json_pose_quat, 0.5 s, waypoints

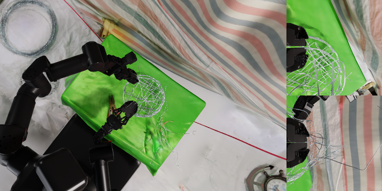R 403 -25 158, 97 -20 -12, -21 -98 -5, 1. L 522 60 70, 18 -54 -82, -54 -75 38, 4. Camera 420 -76 1493, 4 3 -100, 60 -80 0
{"right": {"position": [0.403, -0.025, 0.158], "rotation": [0.051, 0.743, -0.093, 0.661], "gripper": 0.001}, "left": {"position": [0.522, 0.060, 0.070], "rotation": [0.249, 0.921, -0.251, 0.163], "gripper": 0.004}}

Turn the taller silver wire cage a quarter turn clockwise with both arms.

{"right": {"position": [0.405, -0.022, 0.150], "rotation": [0.048, 0.741, -0.092, 0.663], "gripper": 0.000}, "left": {"position": [0.523, 0.060, 0.060], "rotation": [0.251, 0.921, -0.248, 0.164], "gripper": 0.000}}
